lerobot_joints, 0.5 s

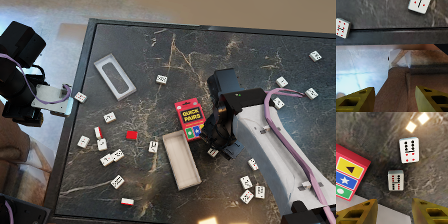R joints 27 108 77 -59 -1 53, 304 -153 65, 0 1 -100, -44 -90 -1, 35. L joints -6 86 66 -70 0 72, 250 283 122, 0 1 -100, -98 -20 0, 41. Camera 96 -82 729, 36 10 -93, 28 -96 0
{"right_j1.pos": 26.9, "right_j2.pos": 107.5, "right_j3.pos": 76.8, "right_j4.pos": -58.9, "right_j5.pos": -0.5, "right_j6.pos": 52.8, "right_grip.pos": 37, "left_j1.pos": -6.5, "left_j2.pos": 86.1, "left_j3.pos": 65.7, "left_j4.pos": -69.8, "left_j5.pos": -0.4, "left_j6.pos": 71.5, "left_grip.pos": 43}

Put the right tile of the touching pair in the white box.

{"right_j1.pos": 27.1, "right_j2.pos": 107.6, "right_j3.pos": 77.1, "right_j4.pos": -60.1, "right_j5.pos": -0.2, "right_j6.pos": 52.9, "right_grip.pos": 36, "left_j1.pos": -6.5, "left_j2.pos": 86.1, "left_j3.pos": 65.6, "left_j4.pos": -70.3, "left_j5.pos": -0.4, "left_j6.pos": 71.1, "left_grip.pos": 43}
